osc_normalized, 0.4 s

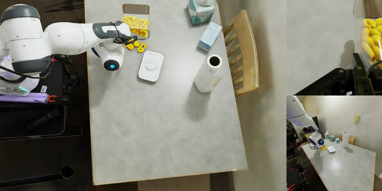R 508 210 61, 13 80 -58, 99 -15 3, 3. Camera 561 -501 1379, 2 25 -97, 99 -10 0

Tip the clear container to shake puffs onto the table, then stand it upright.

[0.036, 0.178, 0.271, -0.381, 0.080, 0.002, 0.99]
